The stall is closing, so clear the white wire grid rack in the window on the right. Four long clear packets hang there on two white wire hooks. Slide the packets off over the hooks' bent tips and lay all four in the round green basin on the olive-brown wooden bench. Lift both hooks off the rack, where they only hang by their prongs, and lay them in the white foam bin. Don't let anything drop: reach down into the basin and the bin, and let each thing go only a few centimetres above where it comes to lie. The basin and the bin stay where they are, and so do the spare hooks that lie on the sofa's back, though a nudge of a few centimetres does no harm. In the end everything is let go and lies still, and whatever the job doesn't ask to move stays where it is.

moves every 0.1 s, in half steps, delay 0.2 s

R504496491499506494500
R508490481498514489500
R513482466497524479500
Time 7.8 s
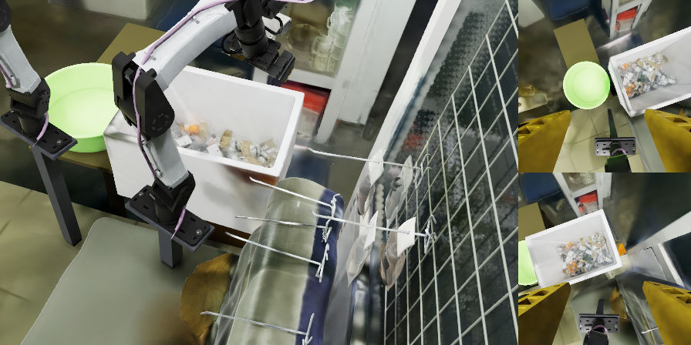C550 R524669469525588541583503444094 L414664539525590537584499446094

R517472456498534470500
R520466448499540466500
R525464444499544461500
R530464441501548462500
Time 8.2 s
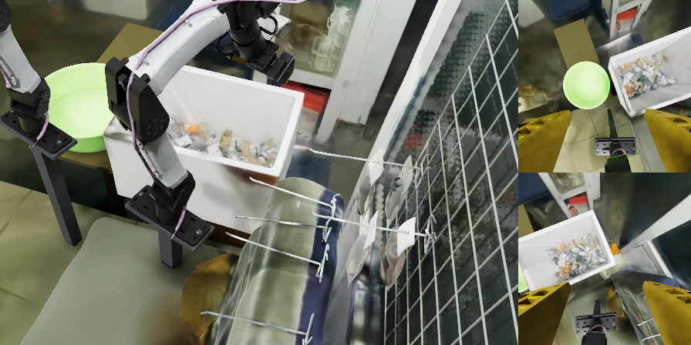C550 R526667464536586536577494437094 L414664539525590537584499446094

R533464440502550461500
R533460440505550460500
R533458440506550458500
R531456439508552459500
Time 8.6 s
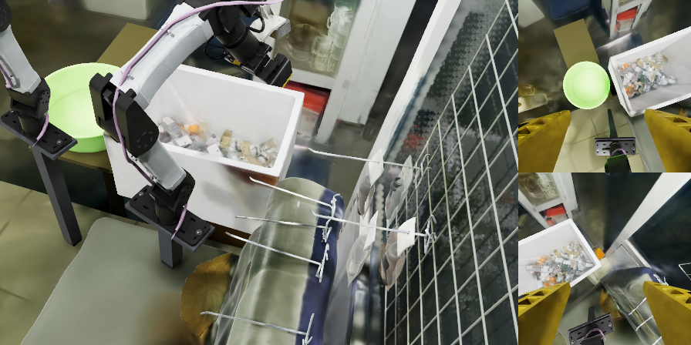C550 R529663455556578526562481424094 L414664539525590537584499446094

R528454439510552459500
R526452438512552457500
R525452437514552457500
R523450433514552457500
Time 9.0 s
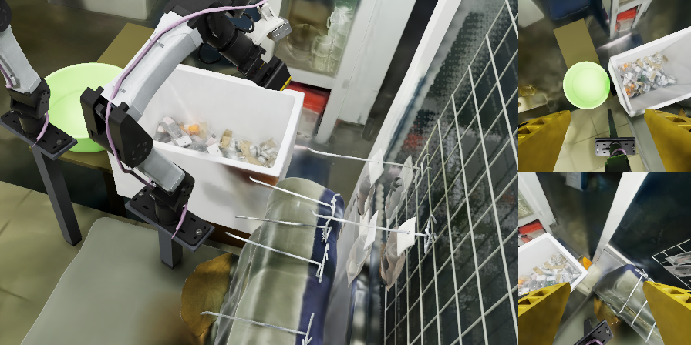C550 R532658447571568515543474414094 L414664539525590537584499446094

R521450435517552456500
R519450436517552456500
R516450436520550456500
R513450434520550456500
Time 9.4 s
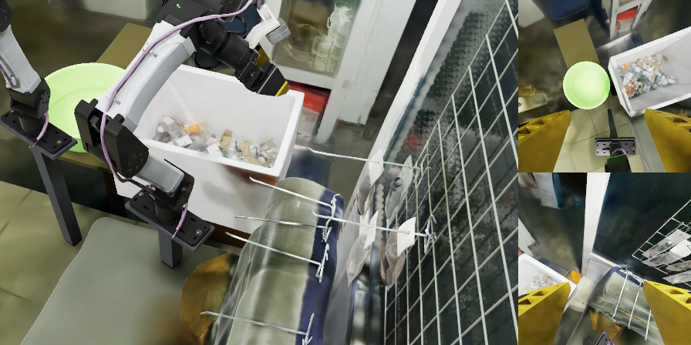C550 R535652437586552499516473405094 L414664539525590537584499446094

R508448433522550457500
R506448432523550455500
R506452437522546457500
R504462450516536465500
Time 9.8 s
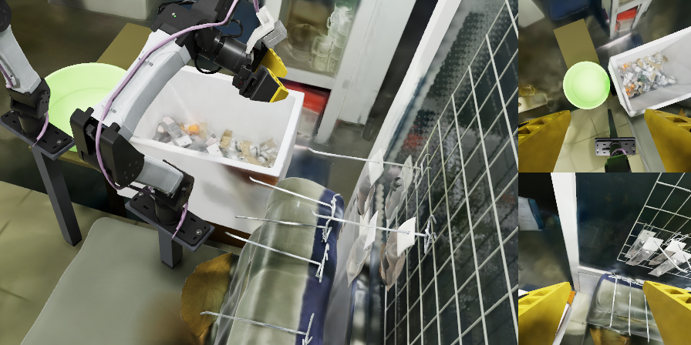C550 R537647428592536484491479403094 L414664539525590537584499446094

R502462453515534469500
R502464458516530472500
R499470458514528476500
R499476466512524479500
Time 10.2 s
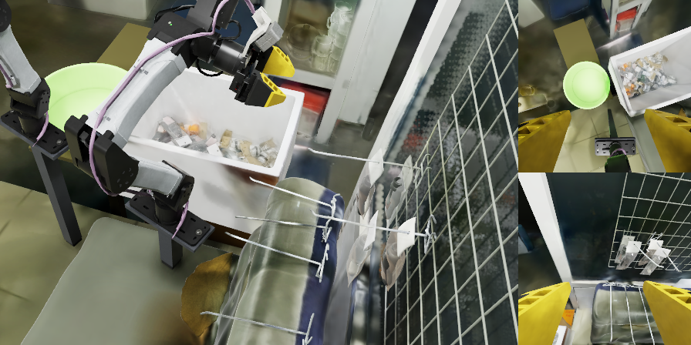C550 R537641421593524473475489404094 L414664539525590537584499446094

R499480473509520482500
R498480474509520482500
R497480472508520484500
R497480469509520482500
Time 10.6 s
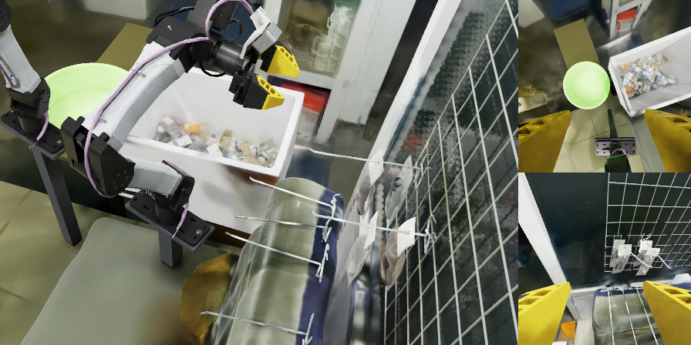C550 R537639417592518466466496406094 L414664539525590537584499446094

R495482471508518484500
R495486478505514489500
R497486486503510492500
R498490489501508496500
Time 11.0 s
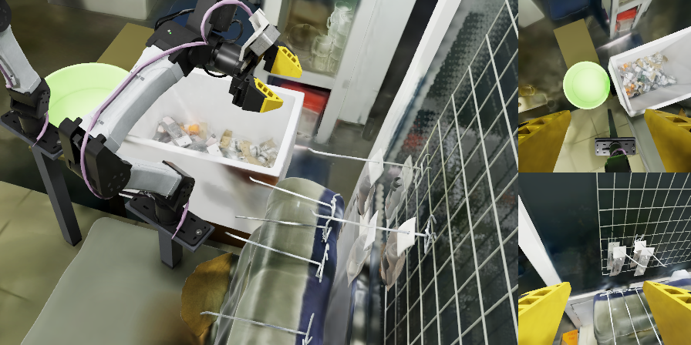C550 R537638414591514461460502408094 L414664539525590537584499446094

R498492489501508496500
R498492489499508497500
R498494492499506497500
R499494494
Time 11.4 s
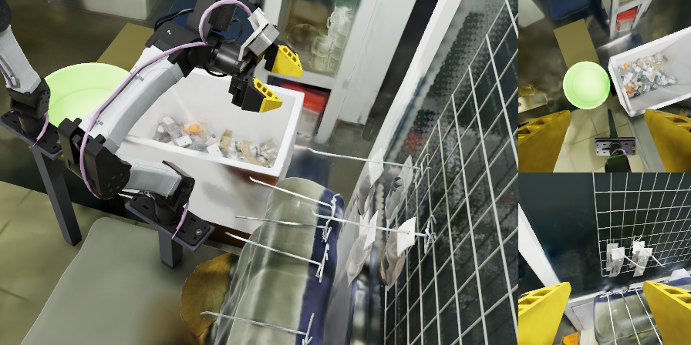C550 R537637413590513459459503409094 L414664539525590537584499446094

R499496497
hold
hold
hold
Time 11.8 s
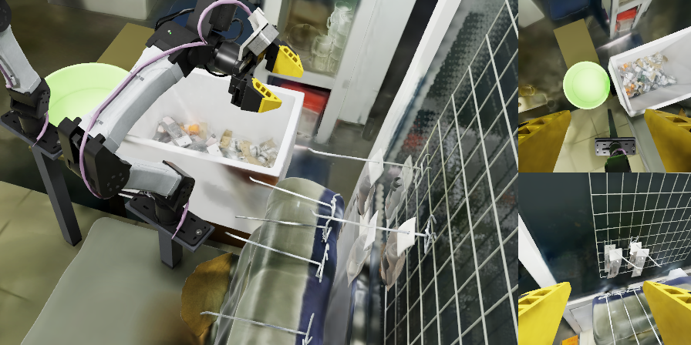C550 R537636412590512457456504410094 L414664539525590537584499446094

R502502494499498509486
R504504486497496515486
R507508476496490528492
R508516474495484540500
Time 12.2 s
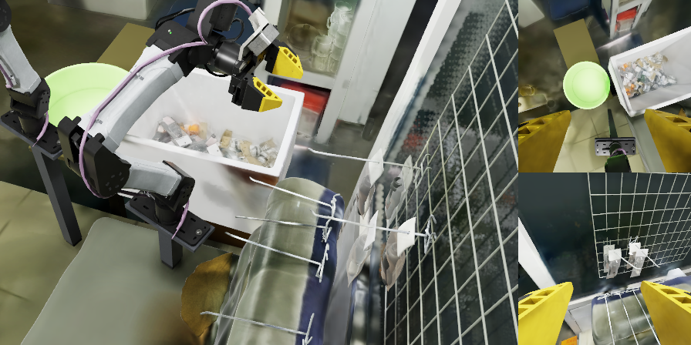C550 R537636411589513456455503411085 L414664539525590537584499446094

R510522473498476549500
R513532480500468555500
R515542481506458557500
R516544487511450555500
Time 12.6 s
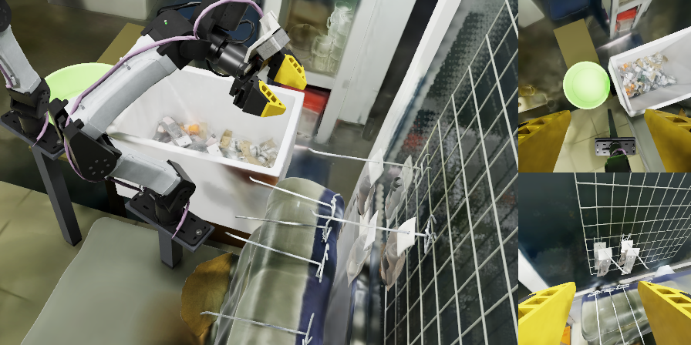C550 R537635402585525453452496412081 L414664539525590537584499446094

R516538494519442544500
R520532506525434531500
R523530515526430515500
R525520524525432502500
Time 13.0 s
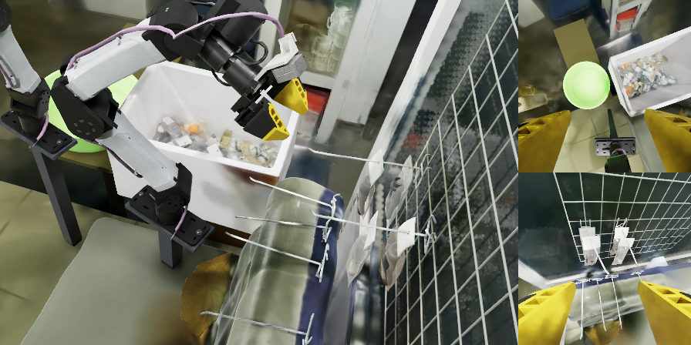C550 R538640390578547458457490410081 L414664539525590537584499446094

R524508533522436493500
R528502538517446489500
R528500538513456492500
R527500532510468492500
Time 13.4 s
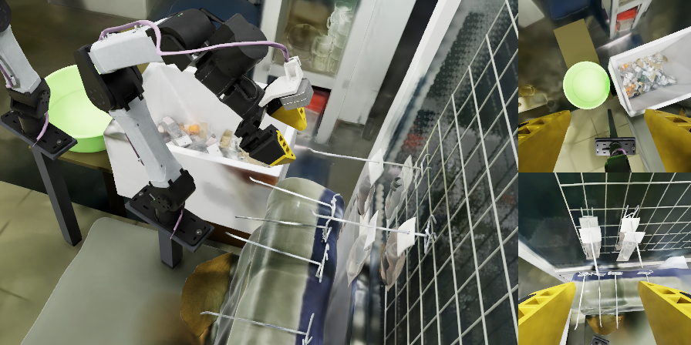C550 R539644385580554474470497405081 L414664539525590537584499446094

R524500521507476493500
R520498513504484493500
R519498510504486493500
R521500504504488493500
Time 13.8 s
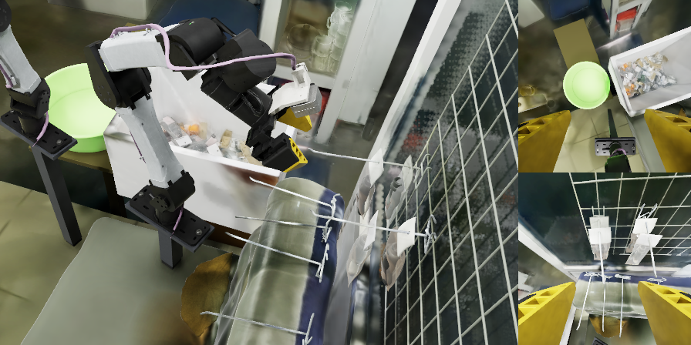C550 R543646386583555487483502401081 L414664539525590537584499446094

R517502507505488496500
R513500509505488496500
R510498514503488495500
R508496517503490495500
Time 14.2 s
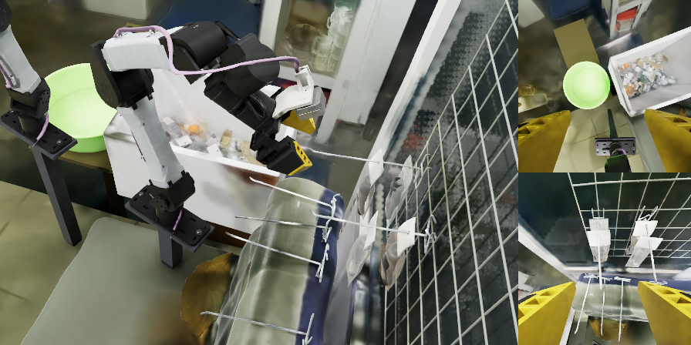C550 R545646385583554488485502401081 L414664539525590537584499446094

R506496516503490495500
R506496516503490495500
R506498516503492495500
R504498512502494497500
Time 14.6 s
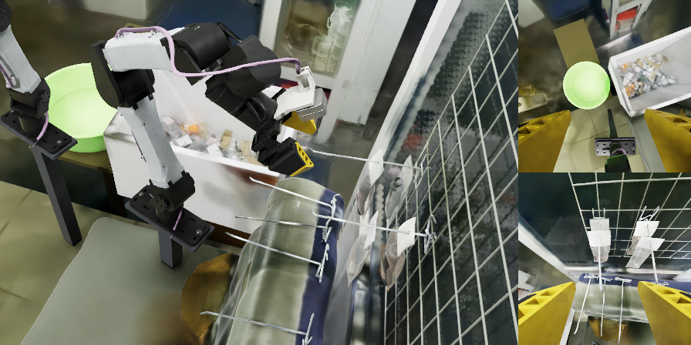C550 R546646385583554490486503401081 L414664539525590537584499446094

R502500508
R499496504
hold
hold
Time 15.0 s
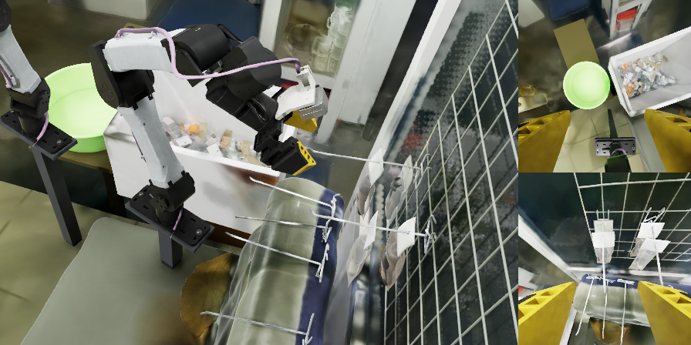C550 R546646386584553492489504401081 L414664539525590537584499446094

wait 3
R520504499502500504500
R541510496502500508500
R563514491502502511500
R572510483501506513500
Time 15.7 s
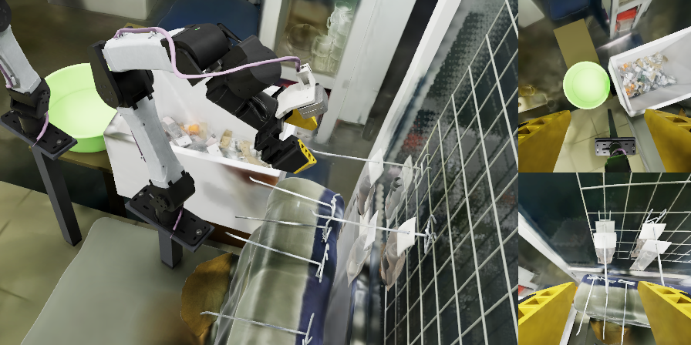C550 R547646388585553494491504401081 L414664539525590537584499446094

R576510476498508513500
R573504476497510512500
R573502481497510512500
R568504480498508511500
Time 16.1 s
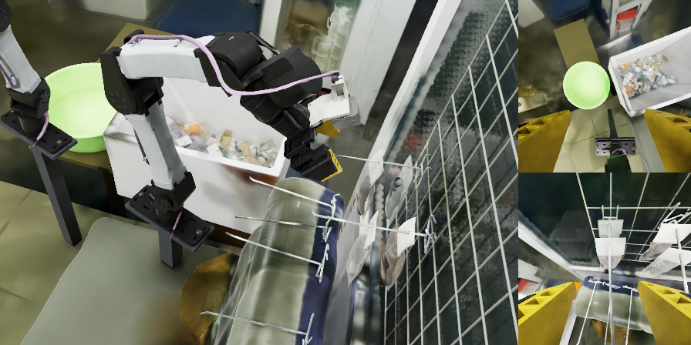C550 R559650388580560498493506400081 L414664539525590537584499446094

R548506482499508509500
R538508482499508509500
R532504488498508506500
R533502490498506506500
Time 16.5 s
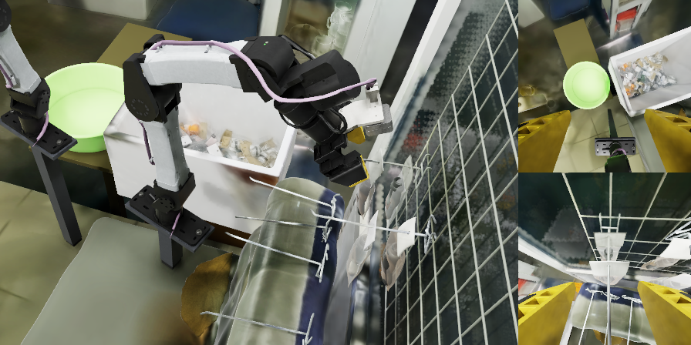C550 R570652386577564497493504400081 L414664539525590537584499446094

R525508490500506507500
R521508490500506507500
R516510491501506506500
R516508494499506504500
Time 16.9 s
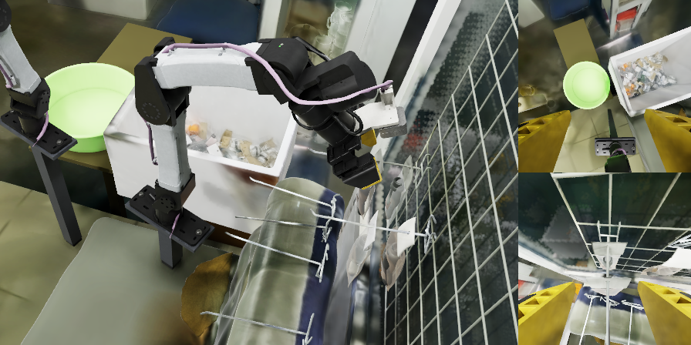C550 R575652386576565497492504400081 L414664539525590537584499446094

R517508492499506504500
R520506492501506503500
R519504489501506503500
R514502490499506502495
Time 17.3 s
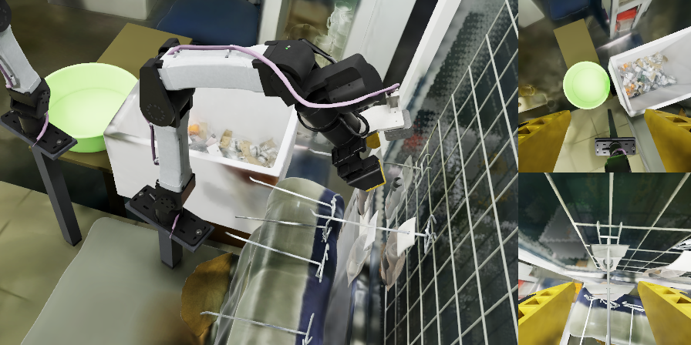C550 R577653386575566497492504400081 L414664539525590537584499446094

R510498492497504501495
R507498493498504499490
R507498493498504499490
R507498493500504500490
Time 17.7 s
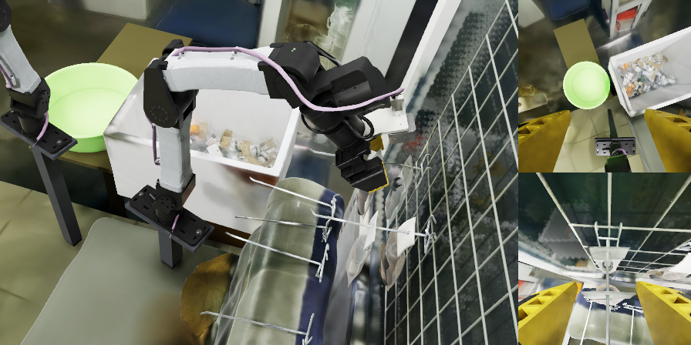C550 R578654385574567496491504400075 L414664539525590537584499446094

R504500493499504502490
R504500493499504502490
R503500495499504502490
R501502498500502500490
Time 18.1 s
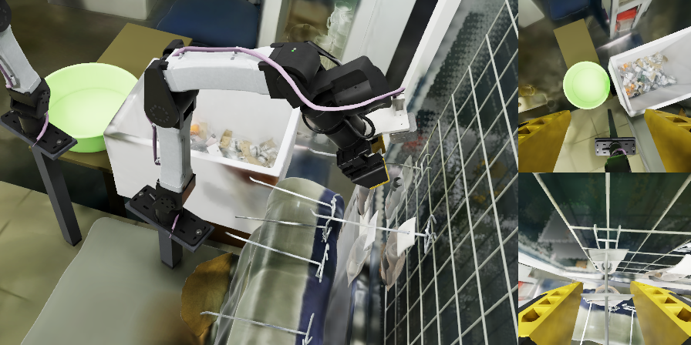C550 R579654385574567496491504401059 L414664539525590537584499446094

R500502500500502500490
R500502500500500500490
R500502500500500500495
R500500500500500500495
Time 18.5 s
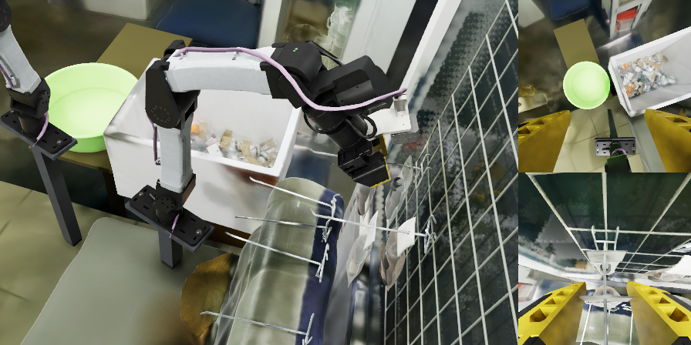C550 R579654384574567495490504401053 L414664539525590537584499446094

R500502500500500500495
R500500500500500500505
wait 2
R479500503 L506504494501504498484
R457498503 L511508491501506498484
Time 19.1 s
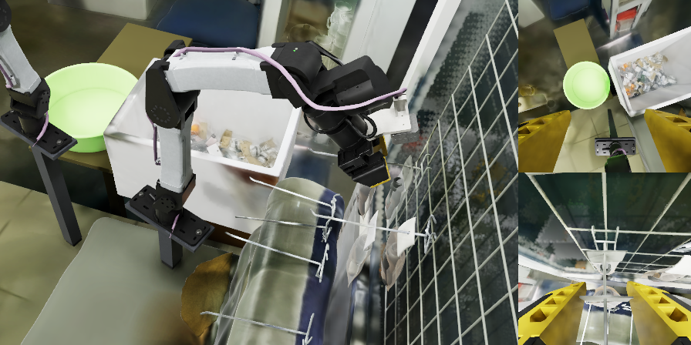C550 R579654384574567494489504401052 L414664539525590537584499446094

R436498506 L516510487502510497491
R418496511 L520508484503512495500
R412496509 L524506482504514493500
R417496510 L528508480504516493500
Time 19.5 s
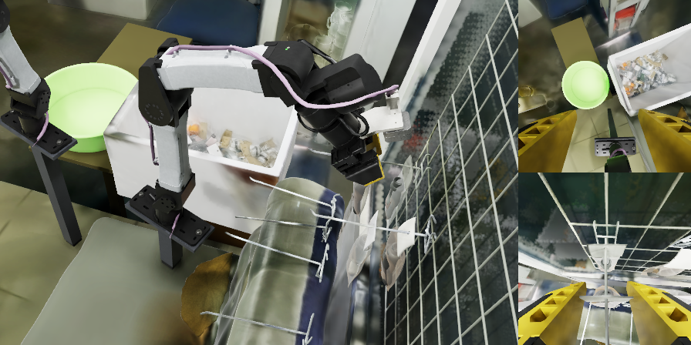C550 R575654385575566494489503401052 L415666538525590536583499445078

R417498512501494503500 L532510478504518491500
R419498514501492503500 L533510479504520491500
R421498515501492503500 L533510479504520491500
R421498517501492503500 L535510480507520490500
